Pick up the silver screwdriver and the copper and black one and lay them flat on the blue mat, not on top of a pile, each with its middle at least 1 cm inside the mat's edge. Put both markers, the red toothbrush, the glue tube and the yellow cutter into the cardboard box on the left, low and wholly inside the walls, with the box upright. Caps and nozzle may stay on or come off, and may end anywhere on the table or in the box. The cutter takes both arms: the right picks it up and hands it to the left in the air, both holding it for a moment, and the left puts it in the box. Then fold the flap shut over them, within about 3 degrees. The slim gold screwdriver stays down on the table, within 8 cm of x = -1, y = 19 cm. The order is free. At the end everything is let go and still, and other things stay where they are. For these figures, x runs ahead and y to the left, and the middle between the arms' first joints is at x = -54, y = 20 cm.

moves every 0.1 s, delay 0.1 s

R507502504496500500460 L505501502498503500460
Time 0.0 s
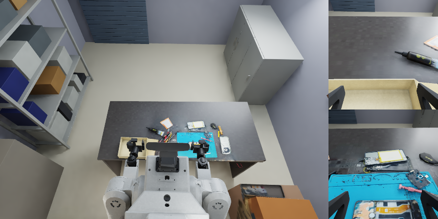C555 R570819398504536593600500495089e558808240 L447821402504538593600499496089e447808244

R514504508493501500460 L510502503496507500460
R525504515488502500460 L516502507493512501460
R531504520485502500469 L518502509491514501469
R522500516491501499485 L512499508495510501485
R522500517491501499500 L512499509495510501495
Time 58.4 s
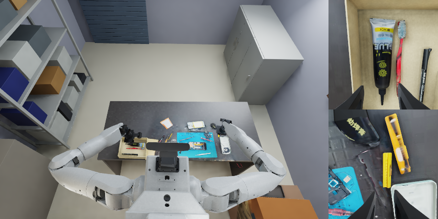C555 R622840425502599517599501484023e652750319 L437831403521598499497499400042e357748325

L518500506500492500480
L532501509500488499490
L538502510500486498500
L534502507500489498500
L534503505500489498500
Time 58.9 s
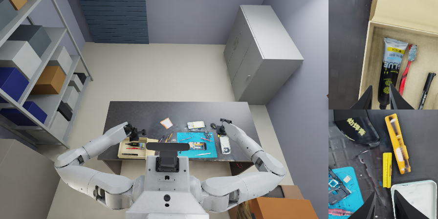C555 R622840425502599517599501484023e652750319 L447831407521598503516500401021e361753330

L535503508500486499500
L533502507499488499500
L536499511500486500500e509447559
L540494523502480501500e516443568
L541492526502478501500e520448567
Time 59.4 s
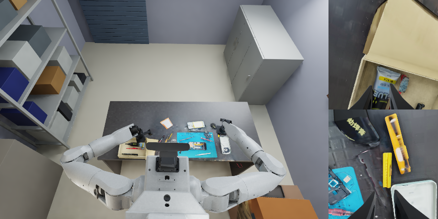C555 R622840425502599517599501484023e652750319 L459834406524597504528497404021e366755337

L548495525501474502500e528455570
L552498524500470503500e534466568
L548498524500471504500e536476561
L551497525500470505500e540489556
L553499523500470505500e544503549
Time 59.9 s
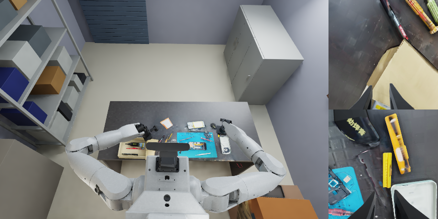C555 R622840425502599517599501484023e652750319 L473833412526596511548497412021e372749350

L548501518499473505500e542508541
L550503513498475504500e544515536
L548504509498478502500e542516531
L544503508498482501500e538514526
L534502505499489500500e528508519
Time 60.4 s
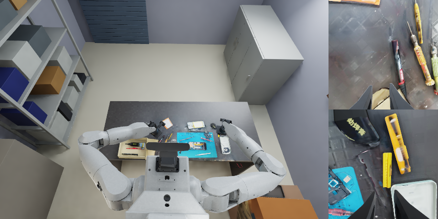C555 R622840425502599517599501484023e652750319 L489833419517597518574499433021e385751363

L519506503500495500500
L507510503
L499513504501497501500
L501512501
L503510500500498500500
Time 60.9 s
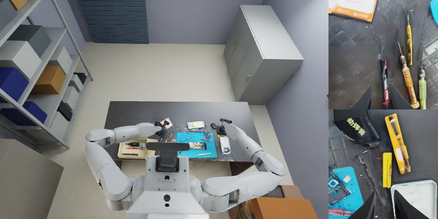C555 R622840425502599517599501484023e652750319 L497836420516597520580499440021e393754367

L504508501
L504507501
L503507501500499500500
L502506501
L501504500
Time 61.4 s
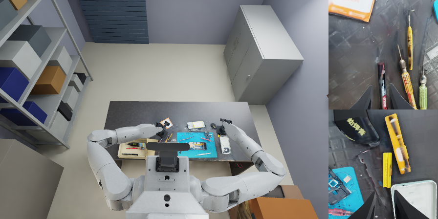C555 R622840425502599517599501484023e652750319 L498840420516597520581499441021e395756368

hold
hold
hold
L500507500500497500500
L500514499500495500500
L500518497500497500500
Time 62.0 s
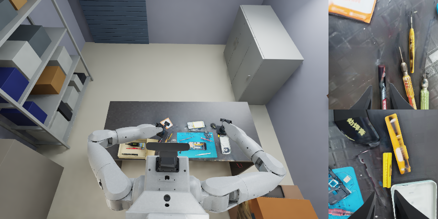C555 R622840425502599517599501484023e652750319 L498841421515597521582500443021e395757367

L500518496
L500516498
L500513500
L501509500
L501507500
